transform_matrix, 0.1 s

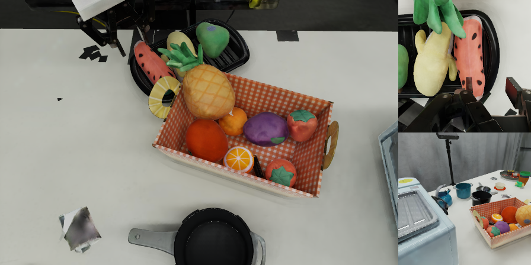R 382 -17 105, 8 16 -98, 50 -86 -10, 46. Camera 797 104 555, -45 0 -89, 1 100 0
matrix: 0.860 0.503 0.081 0.382 0.487 -0.859 0.158 -0.017 0.149 -0.097 -0.984 0.105; gripper: 0.046

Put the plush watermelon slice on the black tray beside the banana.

matrix: 0.869 0.489 0.082 0.360 0.468 -0.863 0.190 -0.011 0.163 -0.127 -0.978 0.169
